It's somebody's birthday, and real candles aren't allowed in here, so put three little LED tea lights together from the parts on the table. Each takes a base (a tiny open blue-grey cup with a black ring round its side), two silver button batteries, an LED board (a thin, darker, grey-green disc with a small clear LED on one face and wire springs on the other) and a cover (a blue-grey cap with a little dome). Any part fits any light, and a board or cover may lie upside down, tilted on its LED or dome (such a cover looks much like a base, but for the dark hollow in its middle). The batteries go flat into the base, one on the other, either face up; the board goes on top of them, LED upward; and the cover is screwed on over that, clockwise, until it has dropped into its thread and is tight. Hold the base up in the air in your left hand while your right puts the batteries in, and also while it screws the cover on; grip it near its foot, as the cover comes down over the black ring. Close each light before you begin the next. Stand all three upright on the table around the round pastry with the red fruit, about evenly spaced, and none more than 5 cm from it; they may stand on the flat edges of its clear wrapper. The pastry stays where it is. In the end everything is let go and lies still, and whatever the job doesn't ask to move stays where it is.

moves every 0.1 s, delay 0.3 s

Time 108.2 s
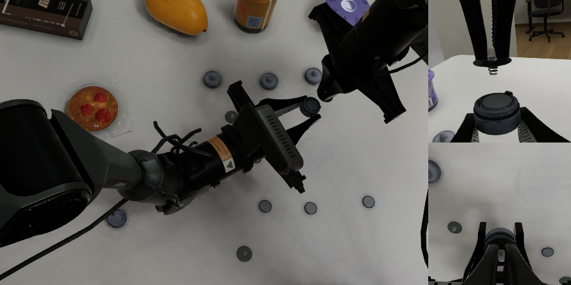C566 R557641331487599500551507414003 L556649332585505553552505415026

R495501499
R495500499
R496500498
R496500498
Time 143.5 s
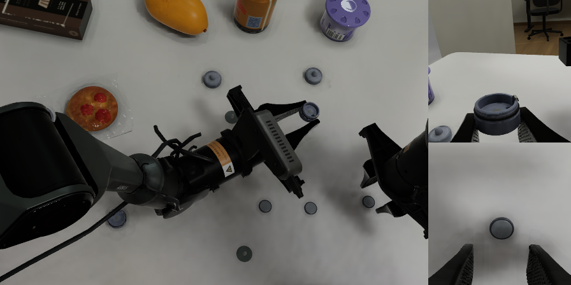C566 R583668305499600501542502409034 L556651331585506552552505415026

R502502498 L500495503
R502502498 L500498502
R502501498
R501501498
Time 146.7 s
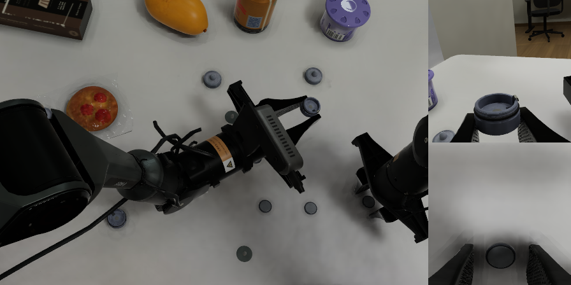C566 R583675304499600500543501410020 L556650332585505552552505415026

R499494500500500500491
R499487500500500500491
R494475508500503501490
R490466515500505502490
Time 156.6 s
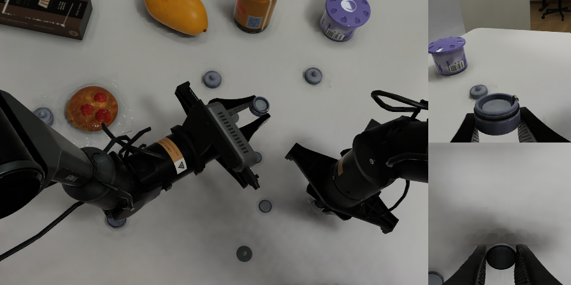C566 R564665303496600506576507435018 L538650332580516558558506419026

R472440549498510510490 L545489496507504491490
R469448553495508507490 L537478489501499488490
R475471547491509502490 L521483491498498492490
R481490539488509499490 L509492498498498495490
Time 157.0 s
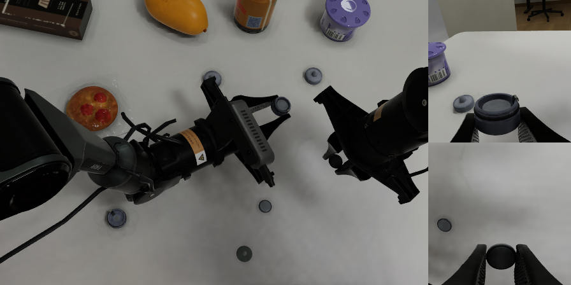C566 R559643318485598511558518420018 L552652333586509550549510414026

R493505522490507498490 L502500503
R502510511495503499490 L500501504
R506508504 L500501504
R505504503 L500501503
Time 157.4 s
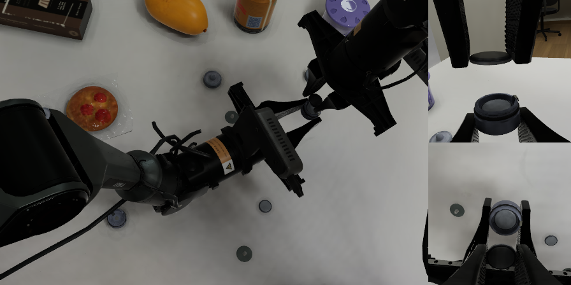C566 R553640330485599502550510414018 L556649331586505551551506414026

R505501503 L500502503
R503499504 L500502503
R502497504 L499502502
R502497504 L499502501
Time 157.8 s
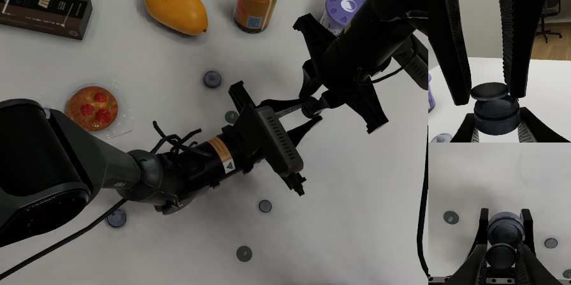C566 R554643329486599499550506414018 L556649331586505551551505414026

R502497504
R502497504
R501497504
R501497503
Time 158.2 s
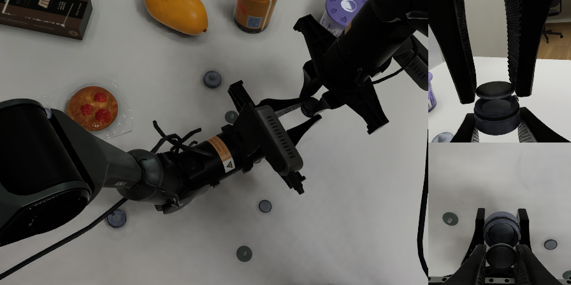C566 R554643329486599499550507414018 L556649332585505552552505414026

R500497503
R499497502
R499498502
hold
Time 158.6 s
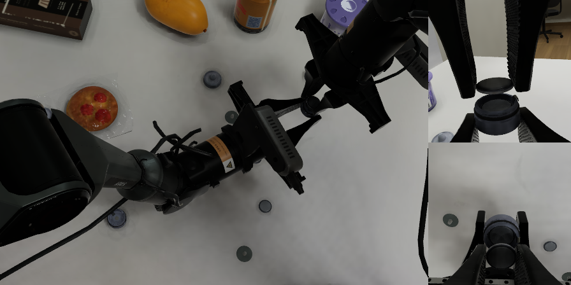C566 R555643330486599500550507414018 L556649332585505552552505414026

hold
hold
hold
R502504499
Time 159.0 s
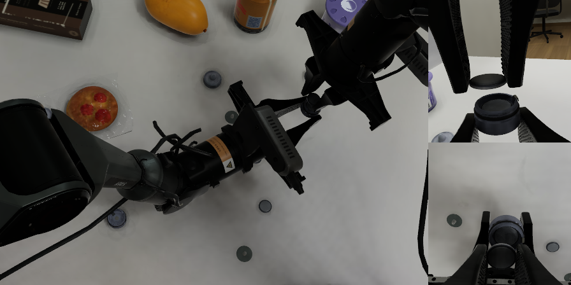C566 R555643331486599501550508414018 L556649332585505552552505414026

R504507499
R504508498
R503509497
R502507497
R501505498
R501504498
R501504498
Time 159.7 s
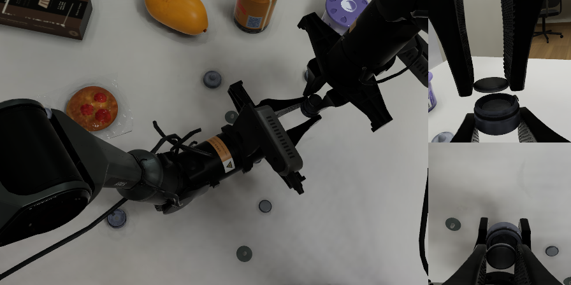C566 R555644331486599501551508414018 L556649332585505552552505414026

R501503498
R500503498
R500502498
hold
hold
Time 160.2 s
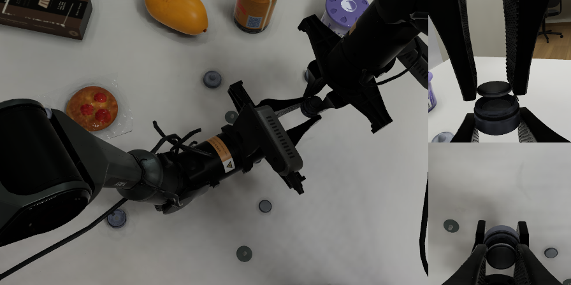C566 R556645330486599501551508414018 L556649332585505552552505414026

hold
hold
R500500501
R499500501
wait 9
R498499501
R498500501499500499490
R498500500
hold
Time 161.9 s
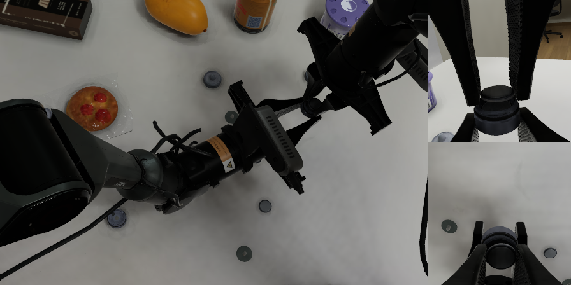C566 R556645331486599500550508414018 L556649332585505552552505415026

hold
hold
hold
hold
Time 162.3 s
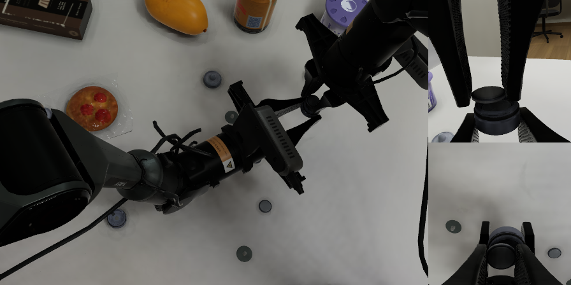C566 R555645331486599501550508414018 L556649332585505552552505415026

hold
hold
R503500498
R505500497
R504500497
R503500497
R503500497
R503500497
R503500497
R503500497
R502500498
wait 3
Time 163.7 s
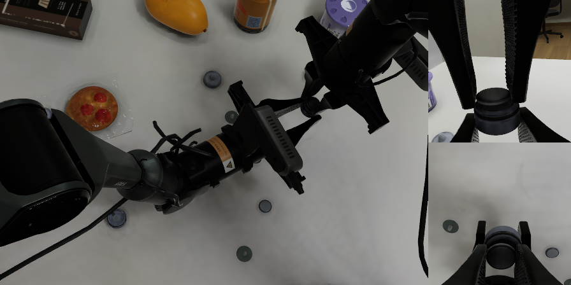C566 R555646330486599500550507414018 L556649332585505552552505415026

R501500500500501501514
R501500500500501501508
hold
hold
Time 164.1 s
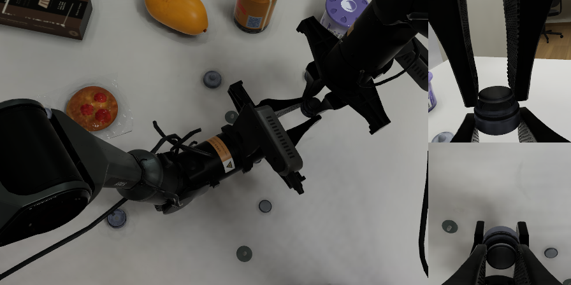C566 R556645330486599500550507414021 L556649332585505552552505415026

R499494500
R500488501
R493481512504497496500 L498508489503499508490
R485475524507494492500 L495517478506499515490
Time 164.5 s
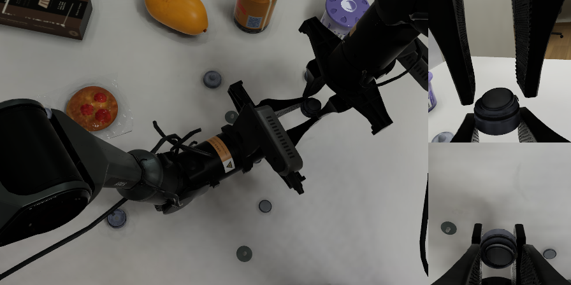C566 R556645330486599500550507414026 L556649332585505552552505415026

R473487538510480484500 L481521465505499520490
R466505545509466477500 L470518457502500522490
R464534541506464474500 L453502466495499512490
R465552536503467473500 L442487477489499503490
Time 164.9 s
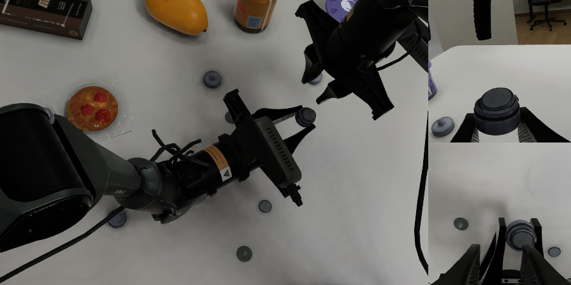C566 R552638336493600506557509418026 L553655326584514553551515415026

R463560513499477488500 L448479489488498496490
R460560495495485503500 L458476496489498492490
R466542482493495514500 L478481499494499494490
R473528477493502518500 L492487498497501496490
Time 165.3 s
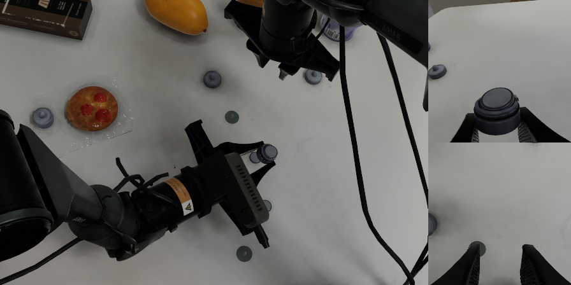C566 R540653346517598509584491446026 L535655316580528553551513415026

R483520483495504513500 L500492498
R490517494499503508500 L502494498
R494510503501501504500 L501494499
R496507504 L501494499
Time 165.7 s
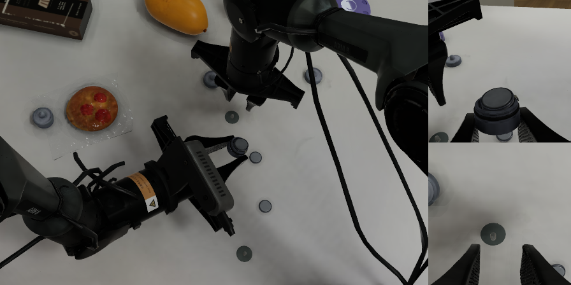C566 R532665338503600499586497449026 L530652316581527553553506415026

R498505503 L501496499
R498504503 L501498499
R497504503
R497504503
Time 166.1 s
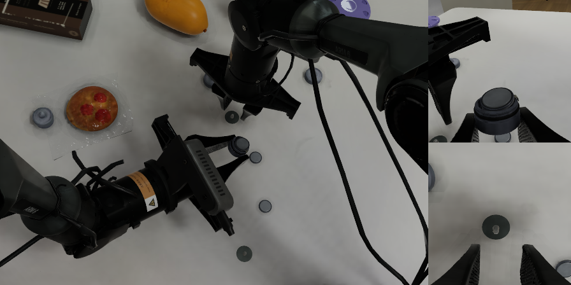C566 R532667338500600500586500448026 L530651316581527552552505415026

R498503502
R498501502
hold
hold
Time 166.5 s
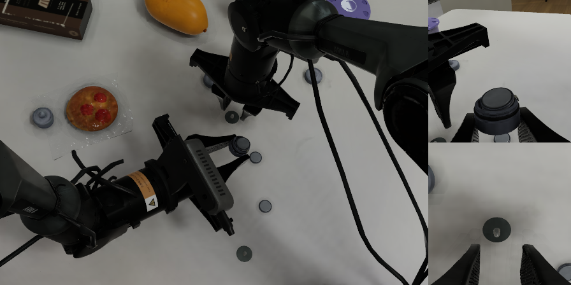C566 R531668338500600500586500448026 L530650316581526552552505415026

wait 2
R500505501
R500511502
R500516501
R500517500
